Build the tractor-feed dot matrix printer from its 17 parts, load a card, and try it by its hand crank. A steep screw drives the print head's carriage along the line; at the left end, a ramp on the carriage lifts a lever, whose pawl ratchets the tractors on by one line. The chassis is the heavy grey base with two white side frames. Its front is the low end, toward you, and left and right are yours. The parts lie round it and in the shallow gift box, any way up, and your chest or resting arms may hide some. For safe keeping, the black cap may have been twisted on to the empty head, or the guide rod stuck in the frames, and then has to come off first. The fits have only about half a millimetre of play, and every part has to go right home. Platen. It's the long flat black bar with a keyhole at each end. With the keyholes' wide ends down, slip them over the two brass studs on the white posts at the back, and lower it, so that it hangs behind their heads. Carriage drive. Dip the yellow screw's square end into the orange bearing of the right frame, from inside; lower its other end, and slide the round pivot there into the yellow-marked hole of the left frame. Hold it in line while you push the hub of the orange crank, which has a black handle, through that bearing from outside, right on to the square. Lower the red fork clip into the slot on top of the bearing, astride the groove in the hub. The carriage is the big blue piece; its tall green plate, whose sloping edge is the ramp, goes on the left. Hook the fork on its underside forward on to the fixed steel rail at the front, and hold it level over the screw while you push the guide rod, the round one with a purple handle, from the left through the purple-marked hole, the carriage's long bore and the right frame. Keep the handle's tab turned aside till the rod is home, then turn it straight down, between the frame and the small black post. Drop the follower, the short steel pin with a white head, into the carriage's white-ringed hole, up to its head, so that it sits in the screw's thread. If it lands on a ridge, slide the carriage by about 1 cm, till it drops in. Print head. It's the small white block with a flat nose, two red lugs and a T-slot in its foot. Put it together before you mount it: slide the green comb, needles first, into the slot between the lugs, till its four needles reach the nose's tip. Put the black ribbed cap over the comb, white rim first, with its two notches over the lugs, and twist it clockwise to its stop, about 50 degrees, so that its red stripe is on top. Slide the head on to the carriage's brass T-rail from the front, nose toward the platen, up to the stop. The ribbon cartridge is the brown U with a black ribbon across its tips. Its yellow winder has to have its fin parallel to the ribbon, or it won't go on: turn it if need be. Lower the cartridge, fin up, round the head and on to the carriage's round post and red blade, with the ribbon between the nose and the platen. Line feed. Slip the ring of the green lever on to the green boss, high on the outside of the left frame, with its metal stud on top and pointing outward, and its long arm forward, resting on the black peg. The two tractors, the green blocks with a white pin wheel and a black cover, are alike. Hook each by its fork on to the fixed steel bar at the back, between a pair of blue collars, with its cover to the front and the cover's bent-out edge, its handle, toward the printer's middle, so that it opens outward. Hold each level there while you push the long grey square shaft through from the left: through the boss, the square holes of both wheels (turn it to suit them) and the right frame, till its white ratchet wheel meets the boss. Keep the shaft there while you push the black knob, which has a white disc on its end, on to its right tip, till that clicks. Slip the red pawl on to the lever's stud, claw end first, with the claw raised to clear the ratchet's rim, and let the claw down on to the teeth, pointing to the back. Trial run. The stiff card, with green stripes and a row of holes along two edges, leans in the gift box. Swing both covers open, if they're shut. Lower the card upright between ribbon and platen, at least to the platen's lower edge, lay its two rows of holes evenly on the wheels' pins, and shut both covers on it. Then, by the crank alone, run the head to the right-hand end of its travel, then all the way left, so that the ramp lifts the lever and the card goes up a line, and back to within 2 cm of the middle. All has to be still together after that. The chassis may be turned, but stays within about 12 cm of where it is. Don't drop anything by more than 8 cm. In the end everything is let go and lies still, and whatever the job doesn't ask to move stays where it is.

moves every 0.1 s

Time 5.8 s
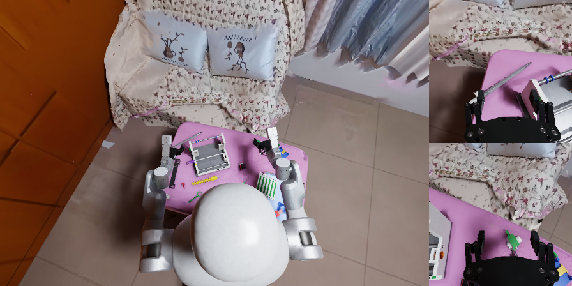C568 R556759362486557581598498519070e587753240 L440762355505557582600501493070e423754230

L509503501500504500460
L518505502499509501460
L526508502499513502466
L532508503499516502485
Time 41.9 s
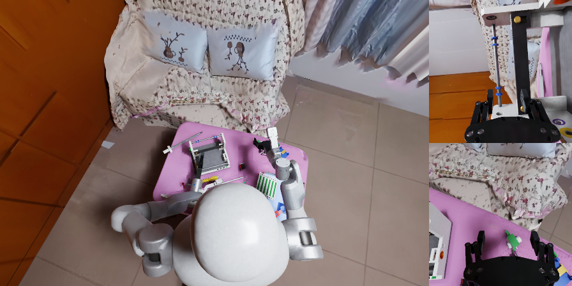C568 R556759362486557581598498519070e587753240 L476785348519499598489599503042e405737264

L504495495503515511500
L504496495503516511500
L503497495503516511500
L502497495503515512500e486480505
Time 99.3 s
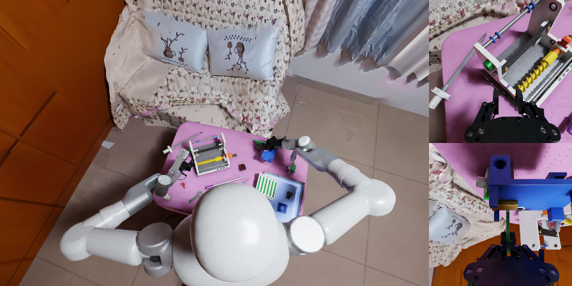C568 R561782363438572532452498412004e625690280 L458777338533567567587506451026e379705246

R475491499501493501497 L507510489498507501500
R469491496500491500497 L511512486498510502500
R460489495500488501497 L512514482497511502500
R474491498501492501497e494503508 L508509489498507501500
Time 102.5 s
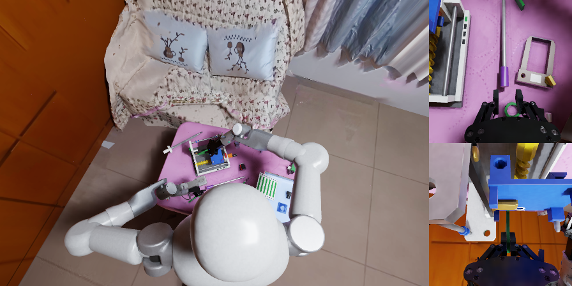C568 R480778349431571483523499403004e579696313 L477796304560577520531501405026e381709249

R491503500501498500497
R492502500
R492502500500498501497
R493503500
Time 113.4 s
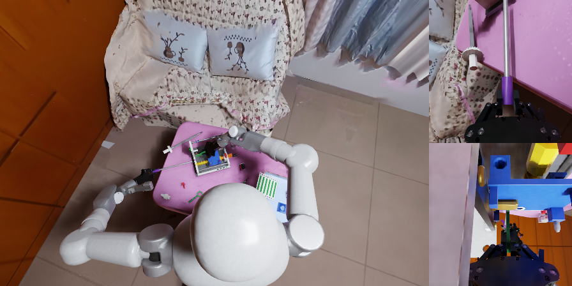C568 R476786350431570482526501404004e573702313 L404804330556553563521565427016e379707242

R499509500
R500508499
R500509499
R500508499
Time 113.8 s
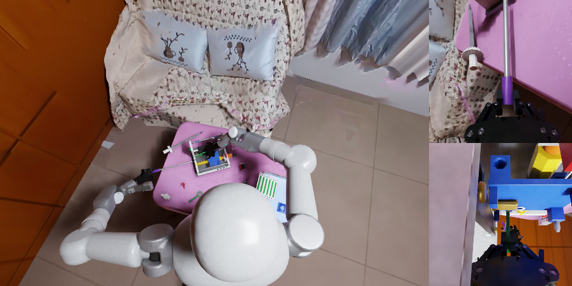C568 R476788350431570482526501404004e572703313 L404804330556553563521565427016e379707242

R500506496
R501503495
R502502494
R503502495
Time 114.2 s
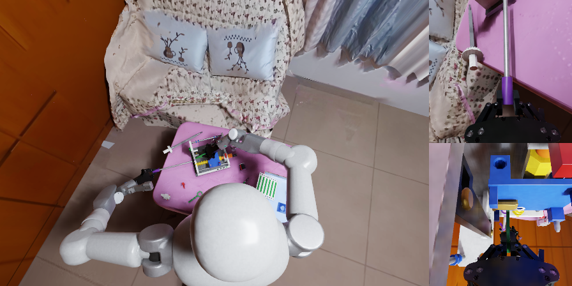C568 R476789348431570482526501404004e573704312 L404804330556553563521565427016e379707242

R503501495
R503500495
R503501497
R501501499
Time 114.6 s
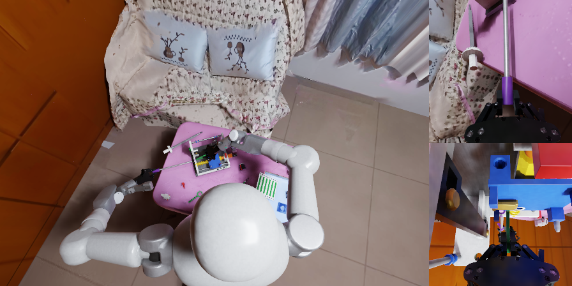C568 R477789346431570482526501404004e574703312 L404804330556553563521565427016e379707242

hold
hold
L502500501
L504500501
L505501502
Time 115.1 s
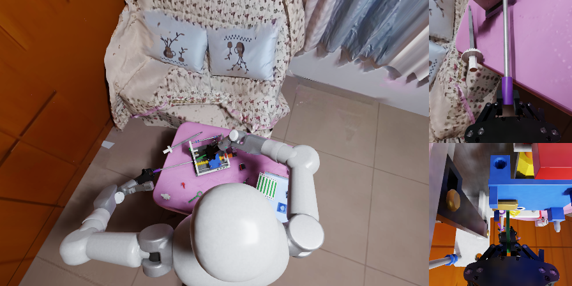C568 R477789346431570482526501403004e574703312 L405804330557553563521565427016e379707242

L505501502
L506500502
L508500502
L506500502
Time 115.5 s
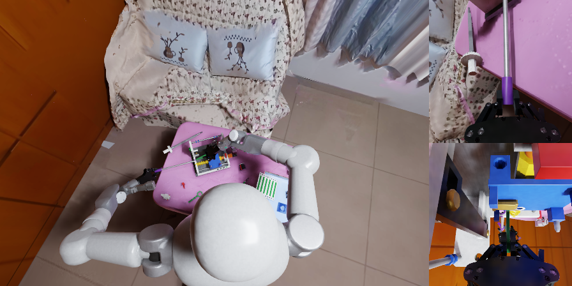C568 R477789346431570482526501403004e574703312 L407805331556553563521565427016e379707242

L504500502
L505500503
L506500503
L506500503
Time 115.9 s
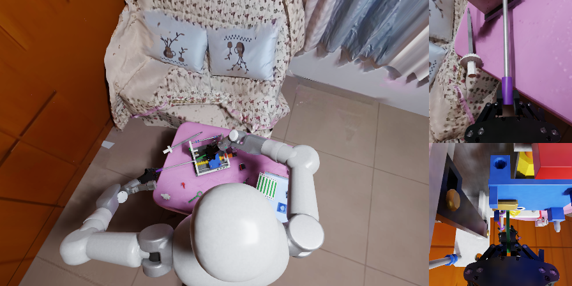C568 R477789346431570482526501403004e574703312 L409805331556553563521565427016e379707242

L504499502
L503499502
L501499502
L501499502
L501499502
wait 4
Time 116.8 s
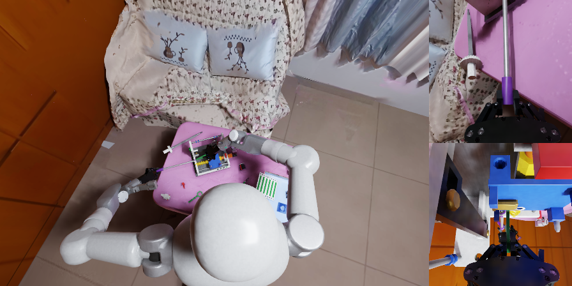C568 R477789346431570482526501403004e574703312 L410805332556553563521565427016e379707242

hold
L501500501
hold
L503500501
L506499502
L507499502
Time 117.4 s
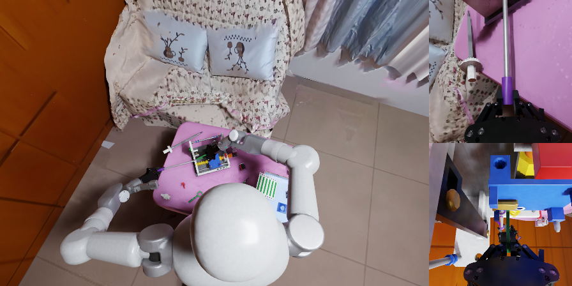C568 R477789346431570482526501403004e574703312 L411805332556553563521565427016e379708242

L506499502
L506500502
L507500502
L507500502
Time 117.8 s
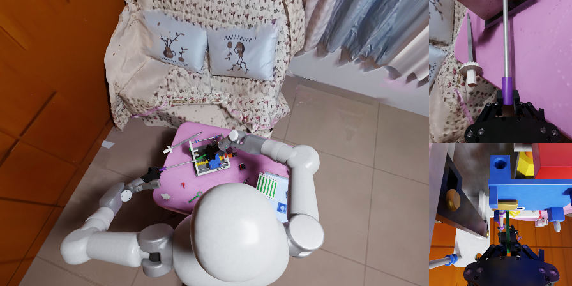C568 R477789346431570482526501403004e574703312 L414805333556553563521565427016e379708242

L505499501
L506499501
L507500502
L507500502
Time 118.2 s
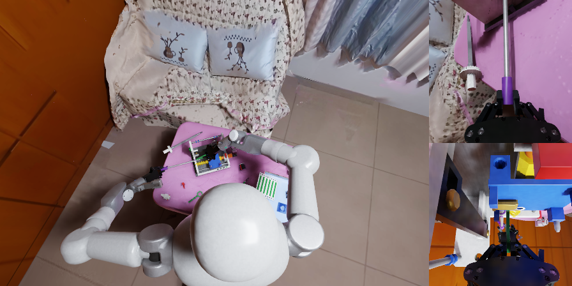C568 R477789346431570482526501403004e574703312 L416805333556553563521565427016e379708242

L506500502
L506500502
L507500502
L507499502
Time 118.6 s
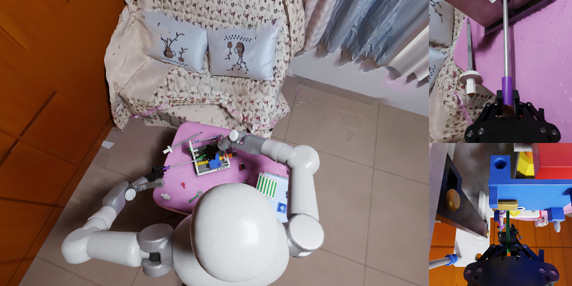C568 R477789346431570482526501403004e574703312 L419805334556553563521565427016e380708243

L506499501
L506500501
L507500502
L507500502
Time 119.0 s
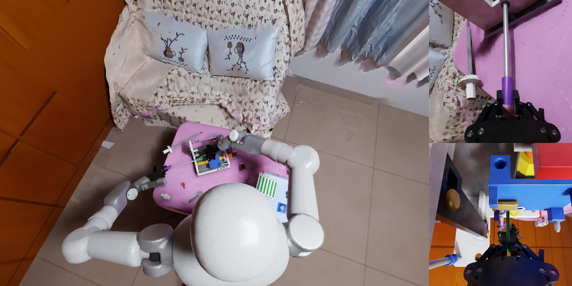C568 R477789346431570482526501403004e574703312 L421805335556553563521565427016e380708243

L506500502
L506499502
L507499502
L508500502
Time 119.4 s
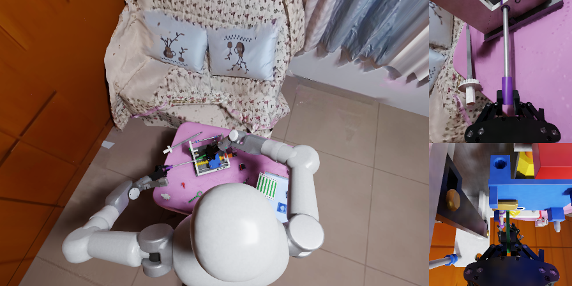C568 R477789346431570482526501403004e574703312 L424805335556553563521565427016e380709243

L507500502
L506500501
L506499501
L507499502
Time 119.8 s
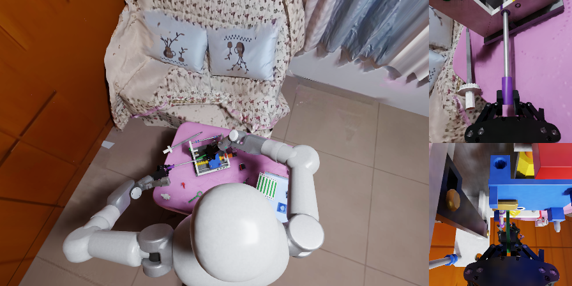C568 R477789346431570482526501403004e574703312 L426805336556553563521565427016e380709243

L507500502
L507500502
L507500502
L505500502
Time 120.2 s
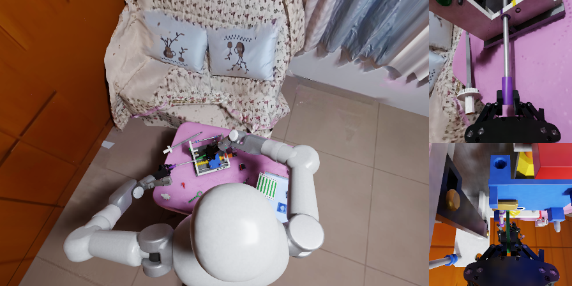C568 R477789346431570482526501403004e574703312 L428805337556553563521565427016e380710244

L506500502
L506500502
L507500502
L506500502
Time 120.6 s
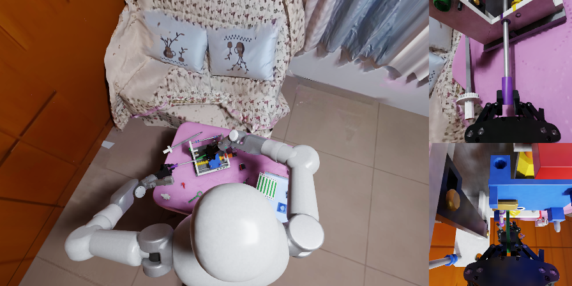C568 R477789346431570482526501403004e574703312 L431805337556553563521565427016e381711244

L507500502
L507500502
L507500502
L506500502
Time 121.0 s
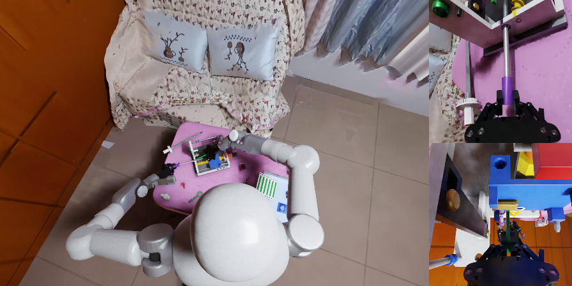C568 R477789346431570482526501403004e574703312 L434805338556553563521565427016e381711245

L507500502
L507500502
L507499502
L506500502
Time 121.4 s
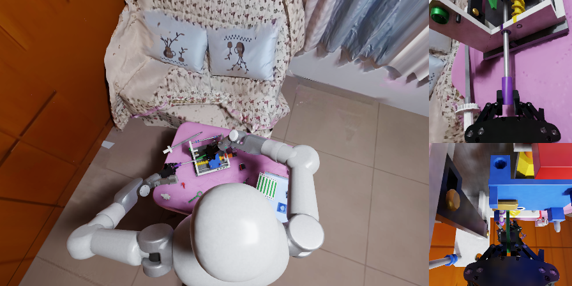C568 R477789346431570482526501403004e574703312 L436805339556553563521565427016e381712245

L507500502
L507500502
L507499502
L506500502
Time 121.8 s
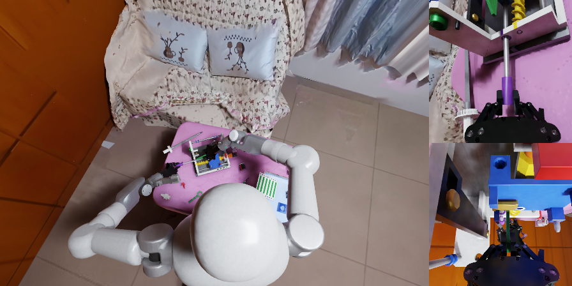C568 R477789346431570482526501403004e574703312 L438805339556553563521565427016e382713246

L507500502
L507500502
L507499502
L507500502
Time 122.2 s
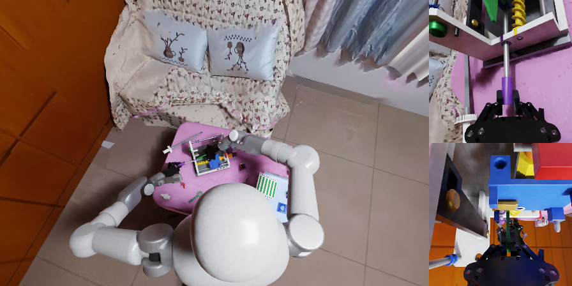C568 R477789346431570482526501403004e574703312 L441805340556553563521565427016e382714247

L507500502
L507500502
L507500502
L507500502
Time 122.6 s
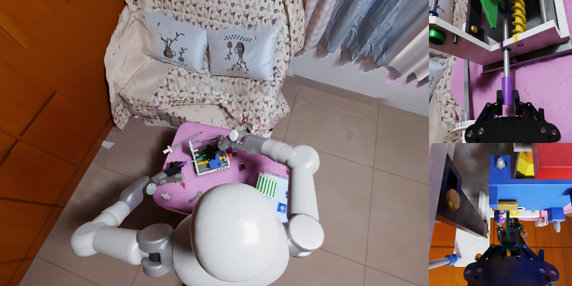C568 R477789346431570482526501403004e574703312 L444805341556553563521565427016e383715248

L507499502
L507499502
L507500502
L507500502
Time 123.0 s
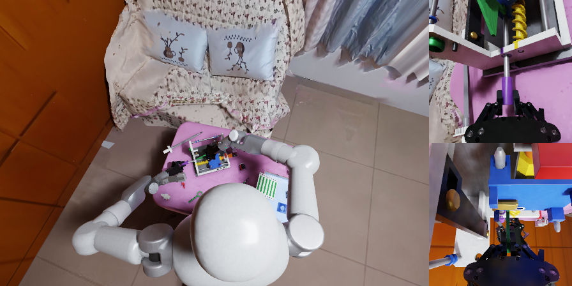C568 R477789346431570482526501403004e574703312 L447805342556553563521565427016e383715248

L507500502
L507500502
L507499502
L506499502
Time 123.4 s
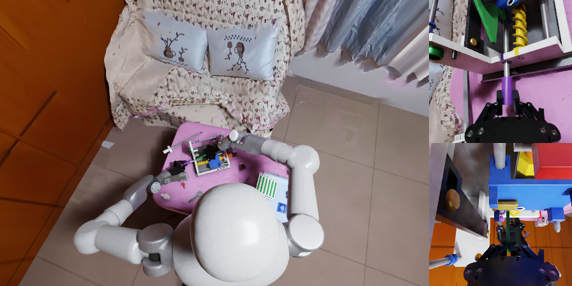C568 R477789346431570482526501403004e574703312 L449805342556553563521565427016e384716249

L507500502
L507500502
L507500502
L506500502
